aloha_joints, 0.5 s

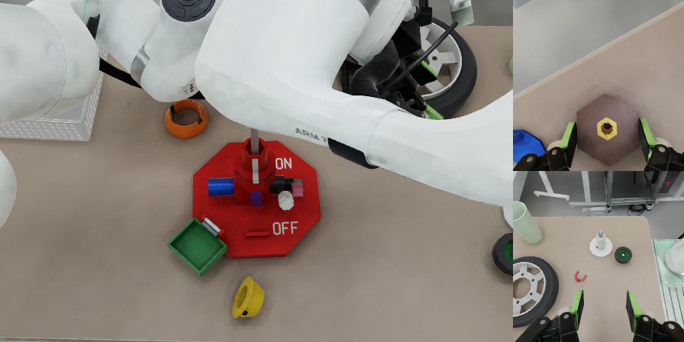R joints 27 0 22 -99 -28 66 138, 372 -188 318, -2 -70 -72, -100 3 0, 51. L joints -22 34 -7 -102 20 164 -17, 668 13 25, 44 -22 -87, -44 -90 0, 68. Camera -13 -8 861, 47 2 -88, 2 -100 -1
[-0.391, 0.586, -0.128, -1.775, 0.344, 2.868, -0.299, 0.82, 0.473, 0.005, 0.376, -1.722, -0.496, 1.156, 2.417, 0.61]

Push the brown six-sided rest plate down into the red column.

[-0.379, 0.542, -0.148, -1.780, 0.327, 2.827, -0.283, 0.35, 0.445, -0.068, 0.353, -1.749, -0.510, 1.144, 2.341, 0.62]
